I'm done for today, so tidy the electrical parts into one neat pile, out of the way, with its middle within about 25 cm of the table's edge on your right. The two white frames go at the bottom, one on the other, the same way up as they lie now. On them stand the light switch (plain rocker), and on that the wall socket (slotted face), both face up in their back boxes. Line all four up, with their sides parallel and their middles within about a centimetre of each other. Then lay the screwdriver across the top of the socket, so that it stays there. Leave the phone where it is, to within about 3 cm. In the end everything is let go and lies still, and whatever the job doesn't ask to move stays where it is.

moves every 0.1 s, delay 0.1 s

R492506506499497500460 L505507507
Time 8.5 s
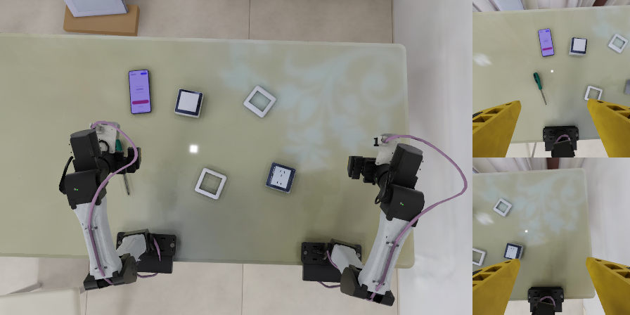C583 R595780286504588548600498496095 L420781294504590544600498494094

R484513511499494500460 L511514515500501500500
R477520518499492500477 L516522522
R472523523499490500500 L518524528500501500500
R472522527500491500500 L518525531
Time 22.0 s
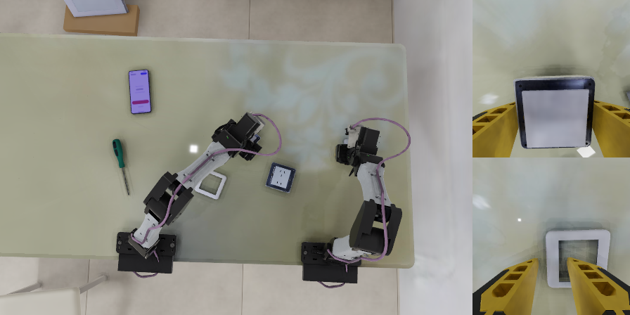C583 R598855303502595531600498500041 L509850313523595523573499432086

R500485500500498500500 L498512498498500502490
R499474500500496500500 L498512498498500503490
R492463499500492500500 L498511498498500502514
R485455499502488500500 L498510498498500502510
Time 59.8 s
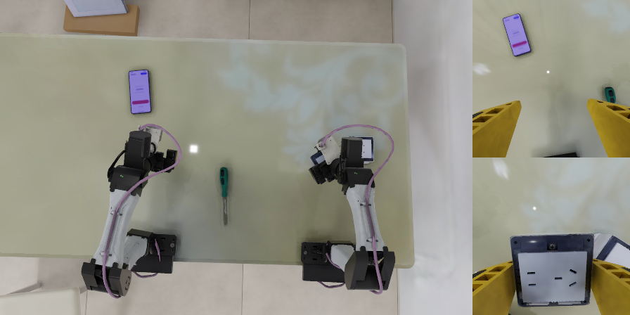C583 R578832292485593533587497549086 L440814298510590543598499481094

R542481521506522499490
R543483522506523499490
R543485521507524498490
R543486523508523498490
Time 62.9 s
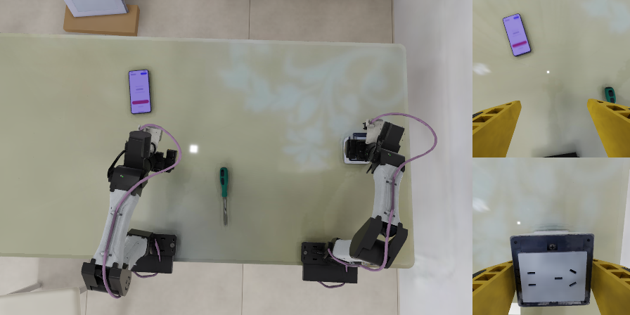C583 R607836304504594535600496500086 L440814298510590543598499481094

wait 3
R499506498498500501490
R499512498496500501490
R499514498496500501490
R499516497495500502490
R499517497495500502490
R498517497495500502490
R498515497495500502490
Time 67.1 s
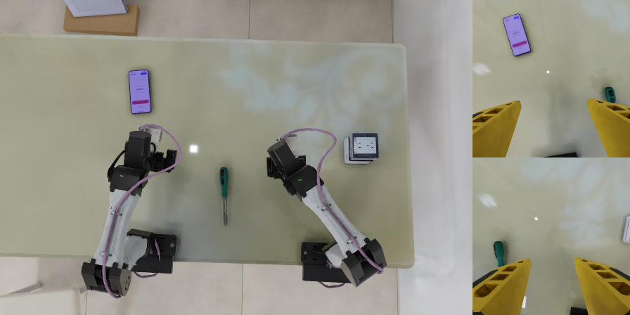C583 R536822289495594534600502508063 L440814298510590543598499481094

R466511486497505496500
R466513486497505496500
R466514487497505496500
R467516486497505496500
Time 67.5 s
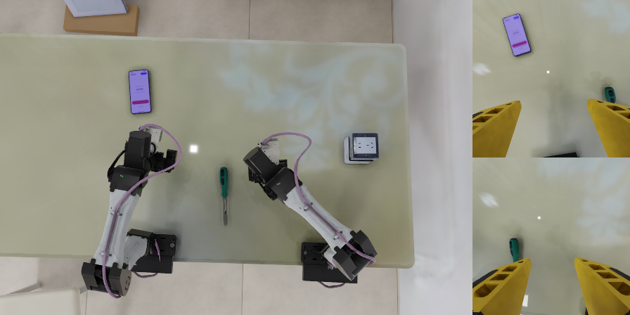C583 R521823286494594533600503508063 L440814298510590543598499481094

R468517486497505495500
R468520487498504495500
R469522487498504495500
R471526487498504495500
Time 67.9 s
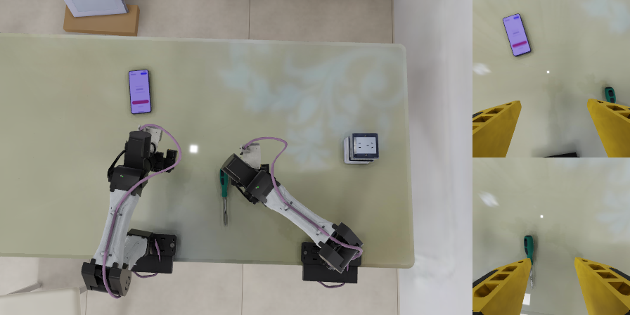C583 R509826283494594532600503508062 L440814298510590543598499481094

R470527489499504495500
R470529490499503496500
R472528491500503496500
R481523493500503497500
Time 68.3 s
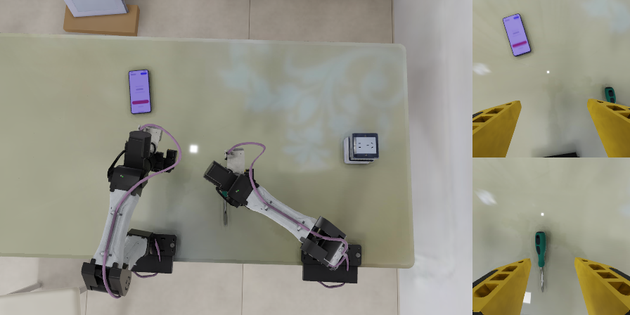C583 R498833280496595530600502507062 L440814298510590543598499481094

R487522495501503497500
R491522497501503496500
R492523497501502496500
R493522496501502496500
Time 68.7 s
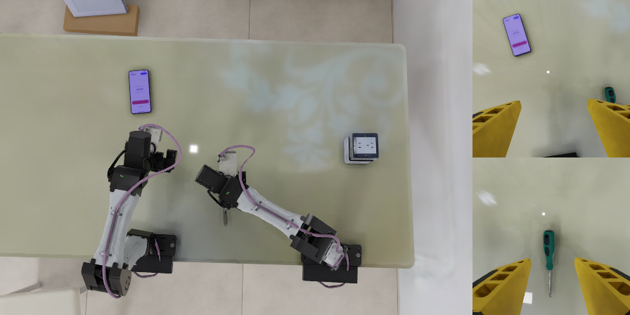C583 R493837279496595531600503506062 L440814298510590543598499481094

R496520496501502496500
R498519497501502496500
R500520497500502495500
R501521496500501495500
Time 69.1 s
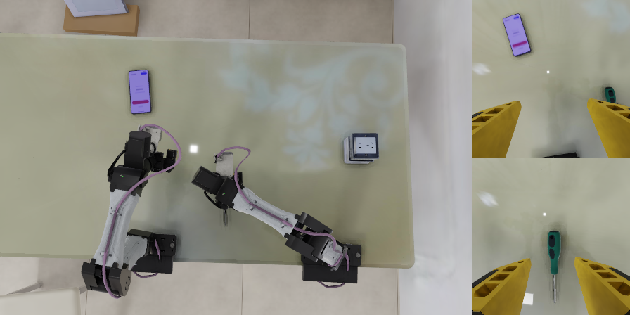C583 R490841279495595531600504506062 L440814298510590543598499481094

R501521495500501495500
R501520495500501495500
R503519495500501495500
R505518494500501494500
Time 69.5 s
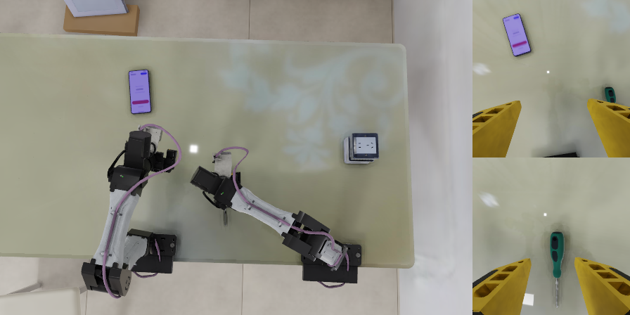C583 R489842279494595531600504506062 L440814298510590543598499481094

R507516494499501494500
R507516494499501494500
R508516494499501493500
R508516494499501493500
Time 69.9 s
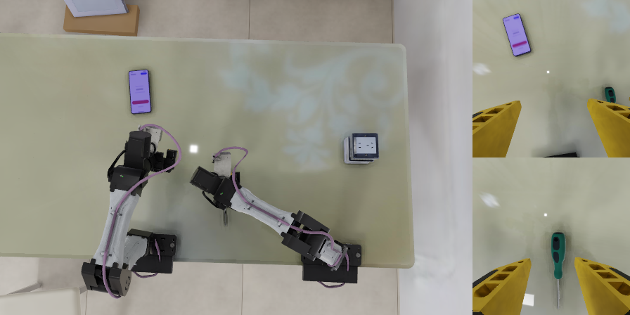C583 R488843279494595532600504506062 L440814298510590543598499481094

R508514494499501494500
R507510495499501495500
R506505497499501497500
R504502499
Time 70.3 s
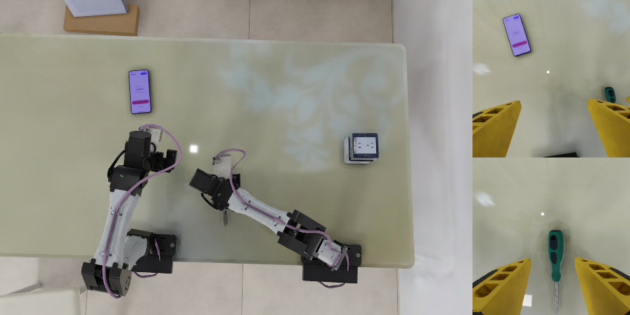C583 R489846278498595531600500505062 L440814298510590543598499481094

R503501499
R502500500
hold
hold
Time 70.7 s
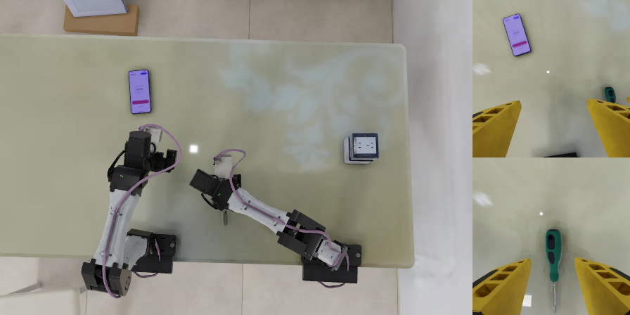C583 R490846277499595531600499505062 L440814298510590543598499481094

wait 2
R500506501
R500513501
R500519501
R498522502
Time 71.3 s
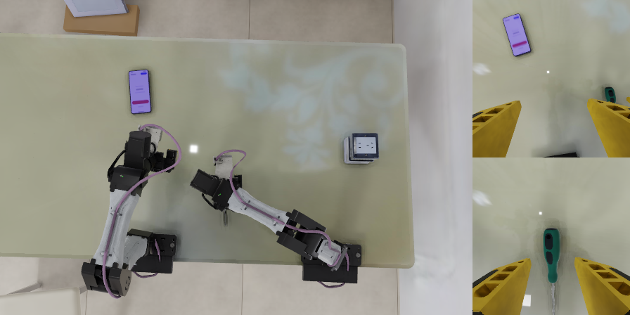C583 R491848277501595530600498505062 L440814298510590543598499481094

R496520503
R495517504502500503500
R494512504502500503500
R494509504502500503500
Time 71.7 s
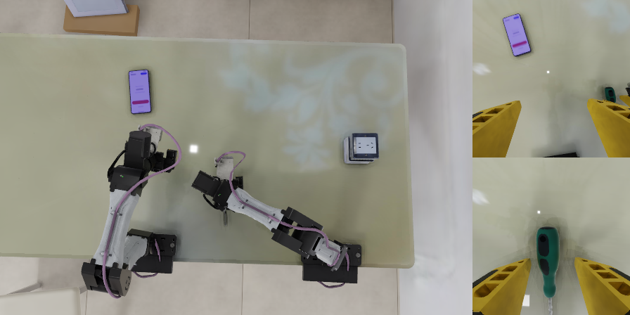C583 R492855276502596530600497505062 L440814298510590543598499481094

R494506504502500503500
R495503504
R496502503
R496501503
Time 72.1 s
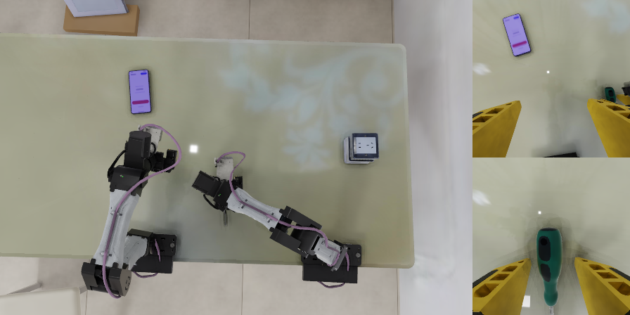C583 R492857277501595530600498505062 L440814298510590543598499481094

R497501503
R497501503
R498501502501500501460
R498502502500500500460
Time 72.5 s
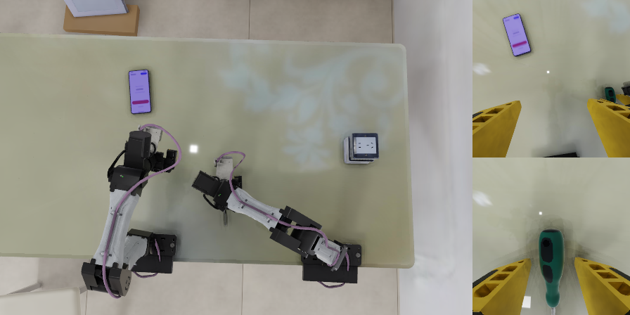C583 R491857277500595531600499504053 L440814298510590543598499481094

R499501501500500500466
R499501500500500500480
R499498500500499500481
R499495500500500500481
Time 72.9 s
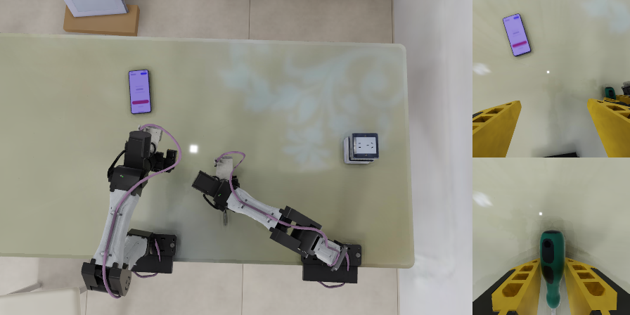C583 R491857277500595531600499504029 L440814298510590543598499481094

R500484500
R501473501
R516461505
R529451510502500501490
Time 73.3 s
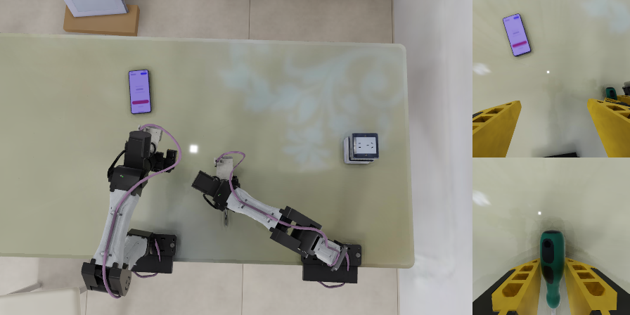C583 R492856277501595531600497504029 L440814298510590543598499481094

R539450513503500502490
R545454515503500502490
R542465513503499501490
R540473510502498500490
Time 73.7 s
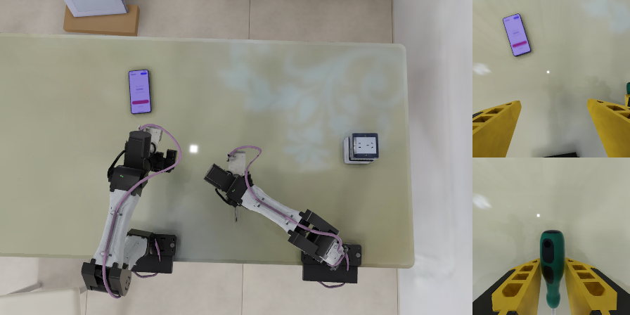C583 R503845281501595532600498502029 L440814298510590543598499481094

R539475509502497500490
R539473511503497501490
R538471512503497502490
R536471512503497502490
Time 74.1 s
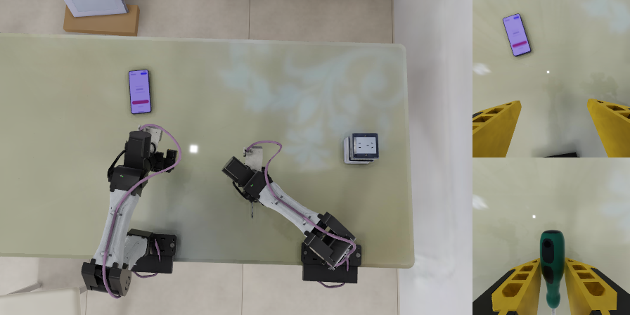C583 R516842284504594532600495501029 L440814298510590543598499481094

R536472511503496502490
R537474509503496502490
R537475508502496502490
R536475509502496502490
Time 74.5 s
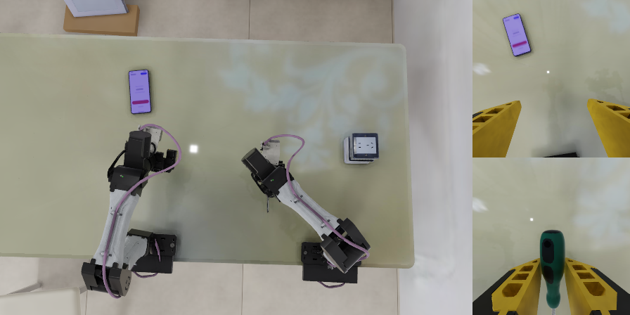C583 R531836289505594535600495499029 L440814298510590543598499481094

R535475509502496502490
R536476507502496502490
R537476506502495502490
R536476506502495502490
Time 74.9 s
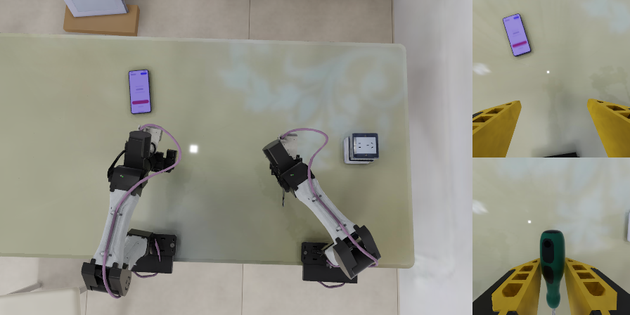C583 R544832294506593536600495498029 L440814298510590543598499481094

R536476506502495502490
R535477506502495502490
R535477506502495502490
R534476506503494502490
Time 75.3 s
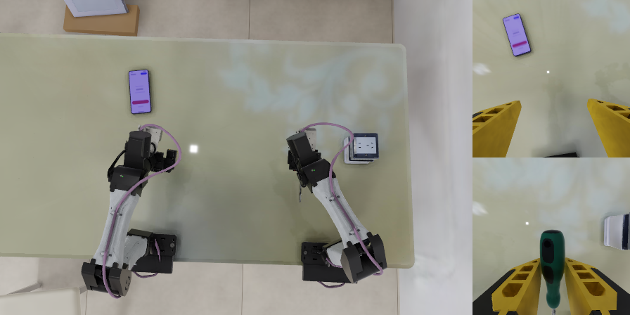C583 R556829297506593536600494497029 L440814298510590543598499481094

R533475507503494502490
R532473509504494502490
R532471511505494502490
R532470513506494502490
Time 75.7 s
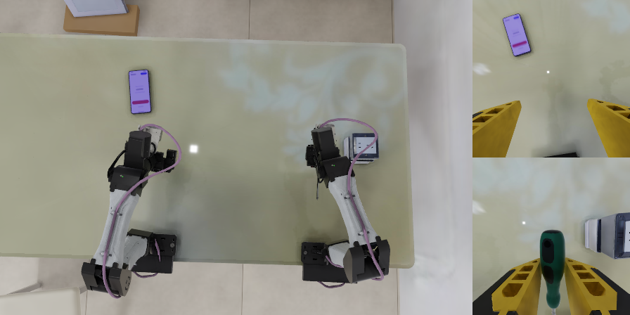C583 R571826299508594534600493496029 L440814298510590543598499481094

R532470513506494502490
R532472513506494502490
R531475513506494502490
R532480513505494502490
